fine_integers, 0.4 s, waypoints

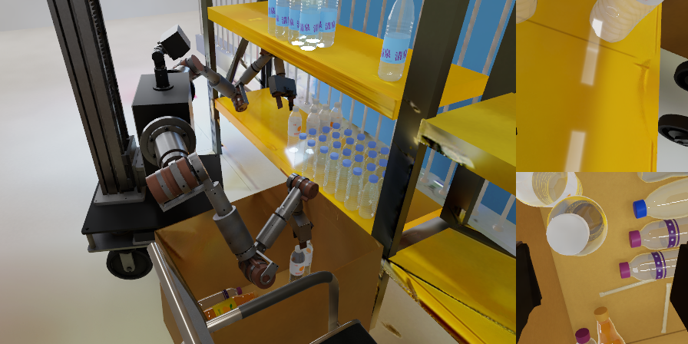R 413 -287 300, 14 1 -99, 15 -99 1, 55. L 479 362 549, 4 -70 -72, -81 -44 38, 72. Camera 109 -1308 1332, 11 82 -56, 99 -14 0
41262,-28748,29958,-31238,-2424,-2239,5482,47866,36195,54915,21706,-10906,4991,7195

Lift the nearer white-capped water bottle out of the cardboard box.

40593,-26845,29805,-31183,-2660,-2195,5443,47838,35373,55785,20671,-11658,5304,7197
